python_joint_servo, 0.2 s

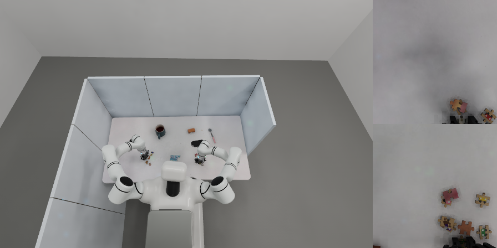R joints 47 91 -145 -81 -118 -70 228, 293 -188 10, 0 0 -100, 17 -99 0, 14. L joints -48 -85 146 68 107 64 72, 336 249 11, 0 0 -100, 93 -37 0, 21. Camera -163 -49 1430, 50 -2 -87, 0 -100 2
right.servo_j([0.827, 1.586, -2.538, -1.409, -2.059, -1.219, 3.972])
right.gripper.move(0.014)
left.servo_j([-0.836, -1.481, 2.556, 1.181, 1.871, 1.116, 1.250])
left.gripper.move(0.021)

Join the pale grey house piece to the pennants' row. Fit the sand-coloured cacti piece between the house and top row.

right.servo_j([0.828, 1.593, -2.539, -1.407, -2.062, -1.219, 3.976])
right.gripper.move(0.009)
left.servo_j([-0.836, -1.481, 2.556, 1.179, 1.871, 1.115, 1.252])
left.gripper.move(0.014)
